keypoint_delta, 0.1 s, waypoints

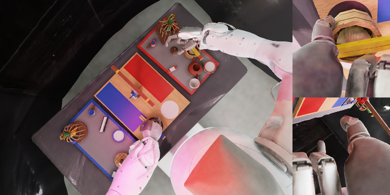R 129 859 319, -61 64 -46, 61 1 -80, 47, tips -52 -66 200, -49 -123 201, -25 -78 96, -5 -80 91, 13 -87 81. L 23 922 -84, -21 98 5, 21 0 98, 82, tips -58 51 198, -60 148 198, -27 76 99, -5 79 94, 13 84 84. Camera 1010, 0 100 9, 100 0 0

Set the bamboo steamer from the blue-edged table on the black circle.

R500501501497497502502497495t500499500i501501500 L509529503492501457510501542t500500500
